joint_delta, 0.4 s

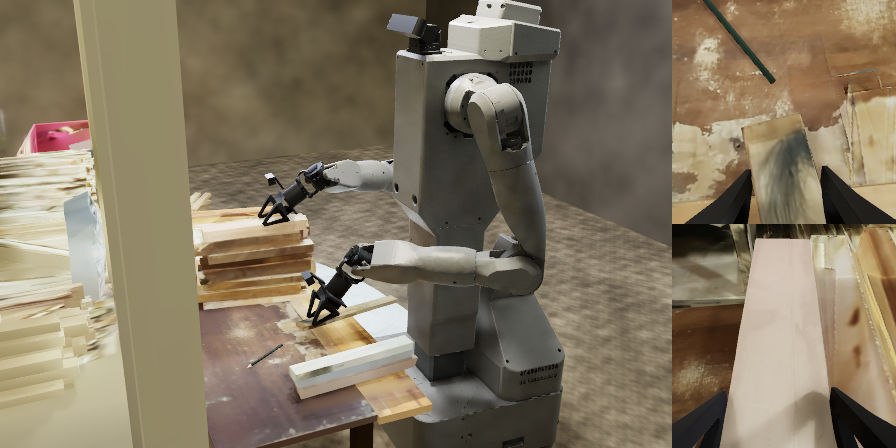R joints 15 -34 12 129 -52 -40 -42, 493 -241 269, 83 -2 -56, -2 -100 0, 62. L joints -14 13 -31 -108 34 41 -42, 431 51 64, 64 -2 -77, -4 -100 0, 43. Camera 946 1710 979, -31 -89 -34, -94 33 0

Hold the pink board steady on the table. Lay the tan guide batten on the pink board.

R497498495511503503496459 L493487511475494522492457
